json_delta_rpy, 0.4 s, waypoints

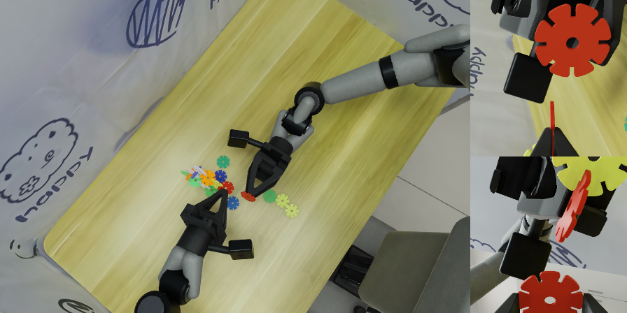R 333 15 160, 3 95 30, 0 30 -95, 32. L 381 49 162, 5 -94 -32, -36 29 -89, 1. Camera 330 91 875, 10 -17 -98, -86 -52 0

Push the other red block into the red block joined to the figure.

{"right": {"position": {"x": 7.3, "y": 1.8, "z": 1.0}, "rotation": {"roll": 0.4, "pitch": -0.5, "yaw": 0.1}, "grip": 0.31}, "left": {"position": {"x": 0.1, "y": 0.1, "z": 0.0}, "grip": 0.00}}
